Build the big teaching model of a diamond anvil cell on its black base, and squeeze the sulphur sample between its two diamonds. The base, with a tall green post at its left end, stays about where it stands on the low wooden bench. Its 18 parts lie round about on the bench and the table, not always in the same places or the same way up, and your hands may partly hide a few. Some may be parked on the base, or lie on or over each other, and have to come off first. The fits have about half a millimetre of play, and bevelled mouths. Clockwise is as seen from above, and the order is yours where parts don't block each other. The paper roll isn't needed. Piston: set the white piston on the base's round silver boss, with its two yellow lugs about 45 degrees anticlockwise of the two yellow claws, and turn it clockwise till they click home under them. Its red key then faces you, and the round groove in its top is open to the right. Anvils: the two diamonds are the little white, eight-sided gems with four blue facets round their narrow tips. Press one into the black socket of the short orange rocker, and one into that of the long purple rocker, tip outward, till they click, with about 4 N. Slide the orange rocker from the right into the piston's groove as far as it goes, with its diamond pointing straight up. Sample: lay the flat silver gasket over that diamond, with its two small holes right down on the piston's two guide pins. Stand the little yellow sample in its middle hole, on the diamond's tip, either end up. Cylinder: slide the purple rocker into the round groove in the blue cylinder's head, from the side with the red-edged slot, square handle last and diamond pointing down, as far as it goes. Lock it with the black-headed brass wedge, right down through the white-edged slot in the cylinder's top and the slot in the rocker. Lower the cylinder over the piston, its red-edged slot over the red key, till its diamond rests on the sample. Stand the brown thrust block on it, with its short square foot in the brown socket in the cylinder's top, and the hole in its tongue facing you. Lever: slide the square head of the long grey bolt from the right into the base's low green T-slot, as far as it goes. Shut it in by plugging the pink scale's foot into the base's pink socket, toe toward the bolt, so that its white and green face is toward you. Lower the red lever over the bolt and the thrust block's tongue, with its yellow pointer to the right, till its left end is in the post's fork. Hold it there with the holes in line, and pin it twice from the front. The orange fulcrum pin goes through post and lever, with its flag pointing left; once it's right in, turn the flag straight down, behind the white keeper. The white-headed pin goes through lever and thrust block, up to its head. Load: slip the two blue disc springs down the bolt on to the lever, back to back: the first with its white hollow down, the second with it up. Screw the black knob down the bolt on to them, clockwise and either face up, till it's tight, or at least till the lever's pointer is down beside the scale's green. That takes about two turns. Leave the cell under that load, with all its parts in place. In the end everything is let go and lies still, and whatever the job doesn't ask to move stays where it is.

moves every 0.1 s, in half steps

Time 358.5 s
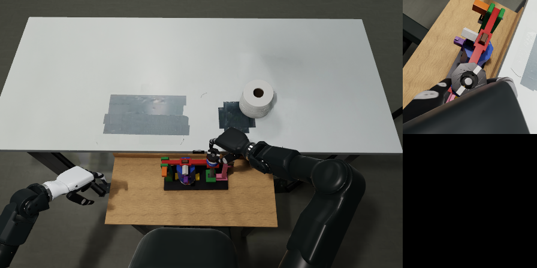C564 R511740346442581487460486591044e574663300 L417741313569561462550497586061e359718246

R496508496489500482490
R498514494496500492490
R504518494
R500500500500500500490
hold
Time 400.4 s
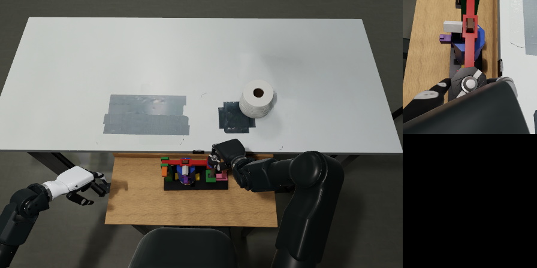C564 R509748344444583508503492600044e561660304 L417741313569561462550497586063e359718246

R500506494500538500490e434482511
R498504494500538498490e418476510
R496502494500536494490
R496502494500534494490
R496504494498536496490
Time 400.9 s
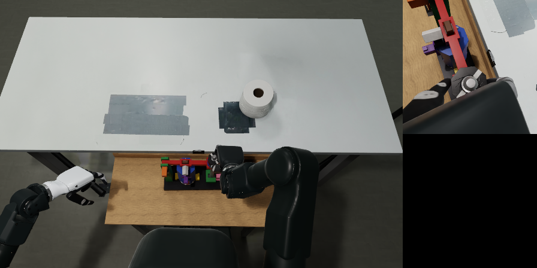C564 R508748344450582527538493592044e547658306 L417741313569561462550497586063e359718246

R496500496498538496490e420486500
R494498498498536496490e414480496
R494496500500536494490
R492498498502536496490
R494500498502536496490
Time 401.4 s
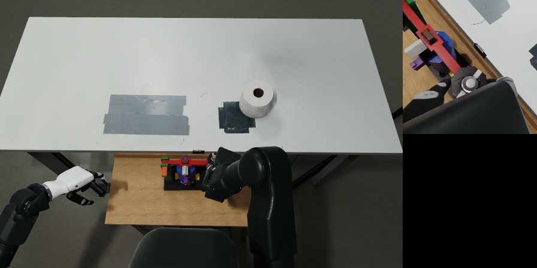C564 R507748345462583541568494573044e531656306 L417741313569561462550497586063e359718246

R494500498500536496490e411488482
R494500498500538498490e403486476
R494496498502536494490
R492496498502536494490
R496498498500536496490e427504477
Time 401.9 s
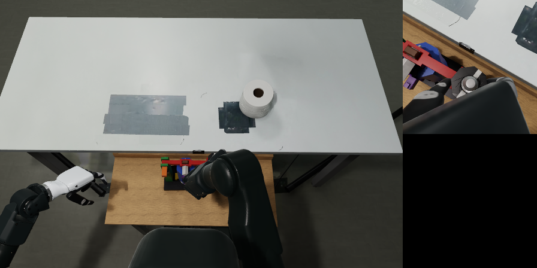C564 R506748345479583551589495545044e516656302 L417741313569561462550497586063e359718246

R496500498500520496490e443500481
R496496500502504494490
R496498500
R498500498
hold
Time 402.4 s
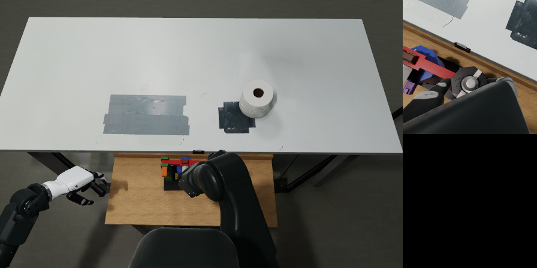C564 R506748346483583553592494540044e510656300 L417741313569561462550497586063e359718246

hold
hold
hold
R502496502
R506492504
R506494504500500500535
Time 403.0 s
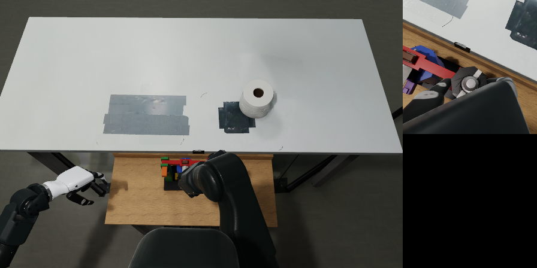C564 R506748345484584553592493540046e509656300 L417741313569561462550497586063e359718246

R504494504500502500535e490492492
R502496502500502502522e490492492
R498496504
hold
hold
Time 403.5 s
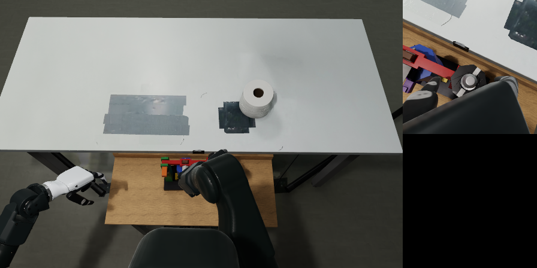C564 R507748345484584552591492540069e508655299 L417741313569561462550497586063e359718246

hold
hold
hold
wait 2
R500476498
R502452496
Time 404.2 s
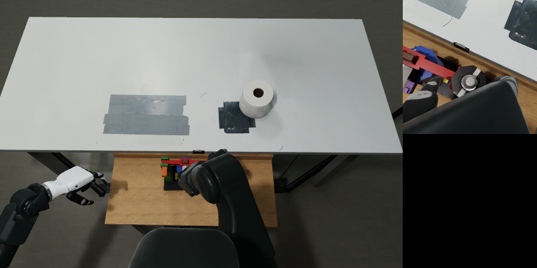C564 R507746346484584552592493539069e509653299 L417741313569561462550497586063e359718246

R516438493504488504500
R528438489506476508500e541430474
R551458478504470510500e569440487
R567470471506470510500
R574486465505472514500
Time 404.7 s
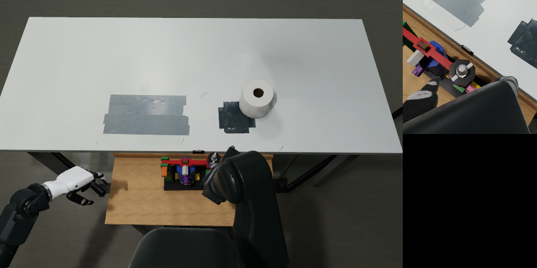C564 R514736341465579550579496561069e523641295 L417741313569561462550497586063e359718246

R578496460503472514500
R578502460501472514500e667506513
R578504460501474514500e696520503
R584506464501476516500
R584508462501476516500
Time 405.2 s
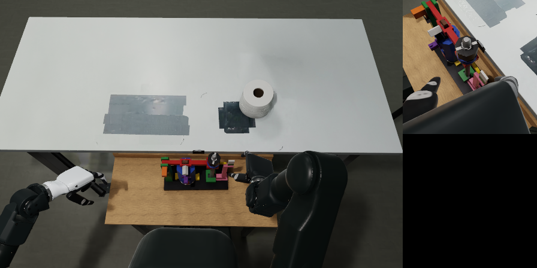C564 R528734333443573538555499584069e558643295 L417741313569561462550497586063e359718246

R588510462501478516500
R588510462503478516500e694550415
R593510466503480516500
R593508472503480516500
R591506474505480514500
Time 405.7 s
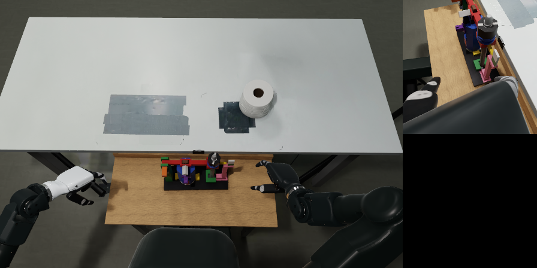C564 R544736324427565519527502596069e594651278 L417741313569561462550497586063e359718246

R583504476507482514500e597546396
R563504483504492510500e569540423
R553506486502494508500
R541506484502488506500
R537506486502488504500
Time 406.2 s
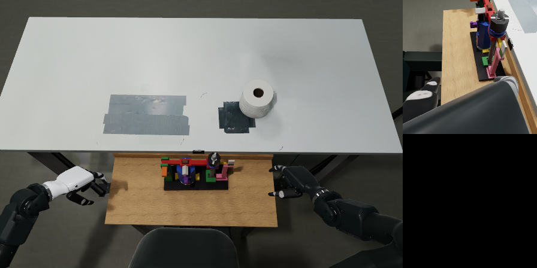C564 R555736319420560511514501599069e607658263 L417741313569561462550497586063e359718246

R532506489502492504500e530532459
R522506491500494502500e528532461
R526508489500498504500
R525512487498496502500
R522508489500494502500
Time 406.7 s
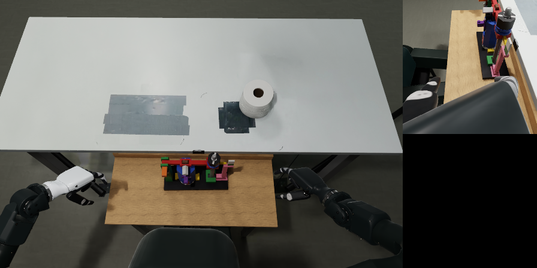C564 R560737317418557505507500600069e612663257 L417741313569561462550497586063e359718246

R518504493502494502500e515524477
R516504493502494502500e517526475
R516510491
R514516489
R504508494
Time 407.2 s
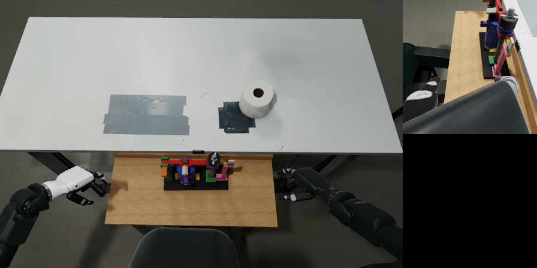C564 R563737317417556503504499600070e614666254 L417741313569561462550497586063e359718246

R500502496
hold
hold
hold
hold
hold
